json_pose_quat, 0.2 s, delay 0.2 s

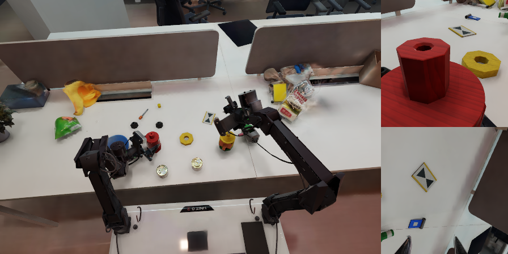R 359 -158 244, 61 32 -72, 60 41 69, 35. L 369 189 57, 63 -75 -20, -76 -64 1, 68. Camera -153 14 913, 57 -2 -82, -6 -100 -2
{"right": {"position": [0.359, -0.158, 0.244], "rotation": [0.207, 0.445, 0.814, 0.310], "gripper": 0.035}, "left": {"position": [0.369, 0.189, 0.057], "rotation": [0.270, 0.704, -0.323, 0.572], "gripper": 0.068}}

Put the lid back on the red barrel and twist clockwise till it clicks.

{"left": {"position": [0.370, 0.190, 0.057], "rotation": [0.269, 0.705, -0.325, 0.570], "gripper": 0.088}}
